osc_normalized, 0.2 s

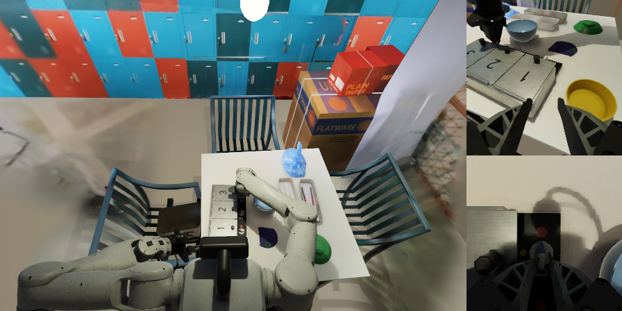R 533 -93 45, 23 -1 -97, -4 -100 0, 17. L 245 113 140, 35 -74 -58, -90 -43 0, 35. Camera -123 -10 1219, 62 -2 -78, -1 -100 2

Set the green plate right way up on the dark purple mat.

[-0.006, -0.033, 0.193, 0.000, 0.000, 0.000, 0.56, 0.000, 0.000, 0.000, 0.000, 0.000, 0.000, 0.12]
